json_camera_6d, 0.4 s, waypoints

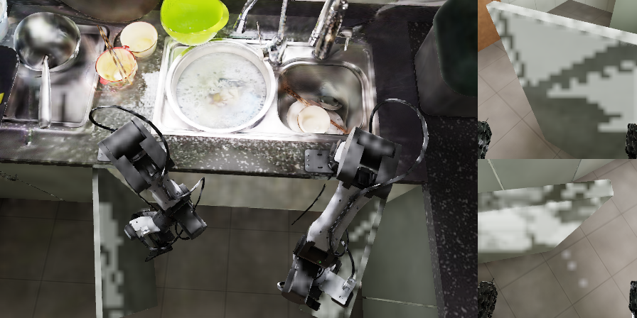R 229 355 931, 39 67 63, -57 71 -41, 94. L -285 250 997, -67 71 22, -63 -70 34, 93. Camera 981, 0 -33 -94
{"right": {"position": [0.229, 0.355, 0.931], "rotation": [0.721, 0.198, -0.664, -0.571, 0.714, -0.405], "gripper": 0.094}, "left": {"position": [-0.285, 0.250, 0.997], "rotation": [-0.397, -0.087, -0.914, -0.626, -0.703, 0.339], "gripper": 0.093}}

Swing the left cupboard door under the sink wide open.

{"right": {"position": [0.231, 0.356, 0.931], "rotation": [0.720, 0.189, -0.668, -0.568, 0.714, -0.410], "gripper": 0.094}, "left": {"position": [-0.276, 0.257, 0.982], "rotation": [-0.413, -0.153, -0.898, -0.630, -0.664, 0.403], "gripper": 0.094}}
